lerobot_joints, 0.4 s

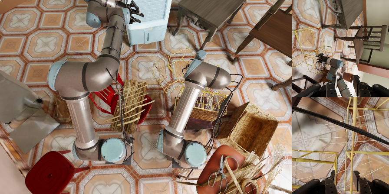R joints 69 -24 73 -142 -91 33, 750 -364 244, 3 -4 -100, 81 58 1, 39. L joints 91 -54 60 -108 -150 160, 769 124 818, 12 -86 -49, 18 -47 87, 37. Camera -22 58 1471, 38 0 -93, 6 -100 2
{"right_j1.pos": 68.8, "right_j2.pos": -24.0, "right_j3.pos": 73.2, "right_j4.pos": -141.7, "right_j5.pos": -91.3, "right_j6.pos": 33.2, "right_grip.pos": 45, "left_j1.pos": 91.0, "left_j2.pos": -53.8, "left_j3.pos": 59.9, "left_j4.pos": -108.2, "left_j5.pos": -149.7, "left_j6.pos": 159.6, "left_grip.pos": 42}

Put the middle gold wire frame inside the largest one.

{"right_j1.pos": 68.6, "right_j2.pos": -24.5, "right_j3.pos": 73.3, "right_j4.pos": -141.2, "right_j5.pos": -91.6, "right_j6.pos": 32.9, "right_grip.pos": 46, "left_j1.pos": 91.0, "left_j2.pos": -53.8, "left_j3.pos": 59.9, "left_j4.pos": -108.2, "left_j5.pos": -149.7, "left_j6.pos": 159.6, "left_grip.pos": 41}
